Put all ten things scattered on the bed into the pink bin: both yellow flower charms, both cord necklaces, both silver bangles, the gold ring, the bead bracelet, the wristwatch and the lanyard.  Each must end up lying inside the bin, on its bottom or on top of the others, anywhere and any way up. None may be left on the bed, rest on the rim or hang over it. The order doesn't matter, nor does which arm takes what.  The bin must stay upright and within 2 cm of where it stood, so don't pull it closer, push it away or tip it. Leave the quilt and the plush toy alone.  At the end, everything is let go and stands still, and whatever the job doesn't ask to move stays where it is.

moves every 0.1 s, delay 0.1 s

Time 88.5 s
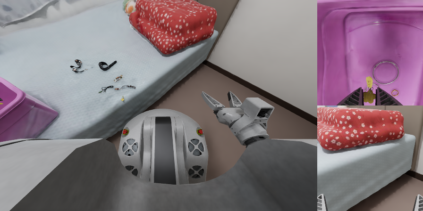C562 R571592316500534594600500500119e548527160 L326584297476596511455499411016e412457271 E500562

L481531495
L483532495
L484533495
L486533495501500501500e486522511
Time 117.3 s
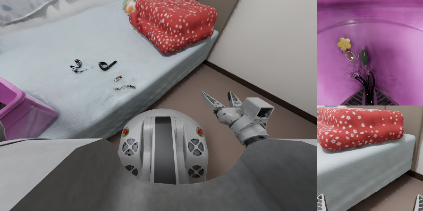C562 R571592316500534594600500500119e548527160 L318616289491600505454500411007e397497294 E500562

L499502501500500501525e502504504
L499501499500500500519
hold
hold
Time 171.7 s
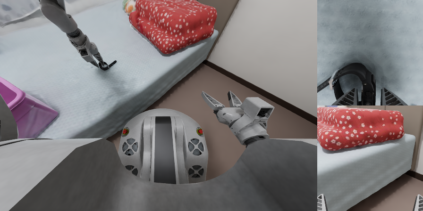C562 R571592316500534594600500500119e548527160 L390616394488595528408500461024e452501319 E500562

L501502498500500500491
L501502498499500500491
L501502498499500500491
L501502498
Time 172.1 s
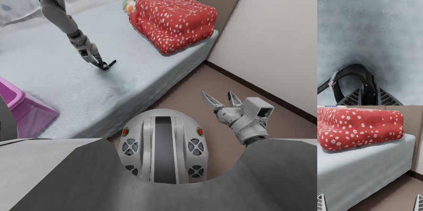C562 R571592316500534594600500500119e548527160 L390616394488595528408499461018e452501319 E500562

L501502498
L501502498
L500502498
L500501498
L501501498
L501501499
L500501499
L500501498
L500501498
L500501498
L500501498
hold
L500495499
L500489499
L500476498
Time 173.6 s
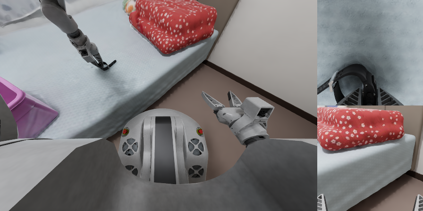C562 R571592316500534594600500500119e548527160 L391616393488596527408499461018e452501318 E500562

L498463502
L492466493502496500490
L486473483503493500490
L483477478504492500490
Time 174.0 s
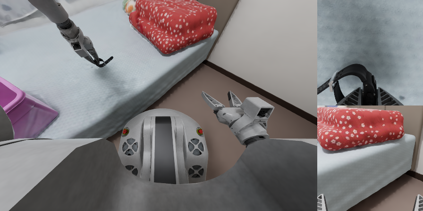C562 R571592316500534594600500500119e548527160 L388606389488596526409500458018e453494316 E500562

L483477480504492500490
L483477480504492500490
L483477479504492500490
L483477479504492500490
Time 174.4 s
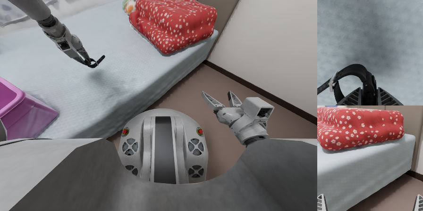C562 R571592316500534594600500500119e548527160 L382599378485595528415502447018e454485312 E500562

L483477480504492500490
L483478479504492500490
L483478479504492500490e495477485
L483478479504492499490e494477484
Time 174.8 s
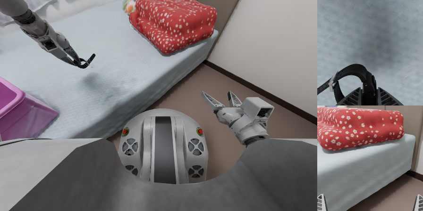C562 R571592316500534594600500500119e548527160 L375592368482594529422504438018e454477308 E500562

L481478478504492499490
L481479477504492500490
L482480477504492500490
L482480478503492500490
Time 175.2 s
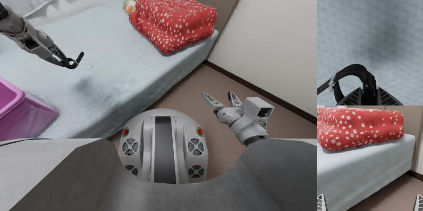C562 R571592316500534594600500500119e548527160 L368585357479593531430508429018e452470303 E500562

L482479478503492500490
L482481476503491499490
L482482475503491499490
L482482475503491499490
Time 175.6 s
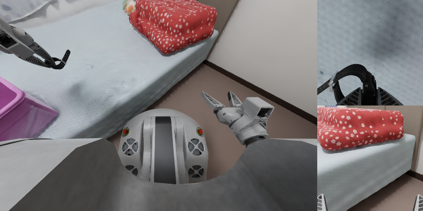C562 R571592316500534594600500500119e548527160 L361577348476592531439511422018e450465299 E500562

L482482475503491499490
L482483475503491499490
L482484475503491499490
L482485475502491499490
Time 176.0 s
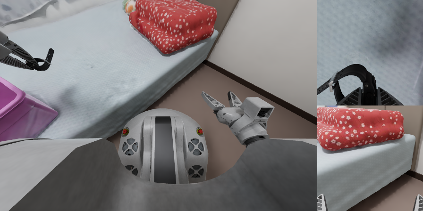C562 R571592316500534594600500500119e548527160 L353571337474591531449514415018e447461294 E500562

L482486474502492498490
L481486474503492498490
L480487474503491499490
L480489474502491499490
